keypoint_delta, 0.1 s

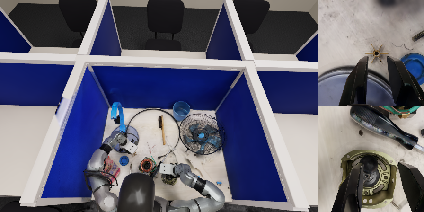R 61 991 122, -44 90 5, 13 0 99, 40. L -152 999 240, 38 88 -28, -58 -2 -82, 23. Camera 1059, 1 87 49, 100 -1 0

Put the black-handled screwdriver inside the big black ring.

R501506528506497482483497473 L500500500497500496503501503
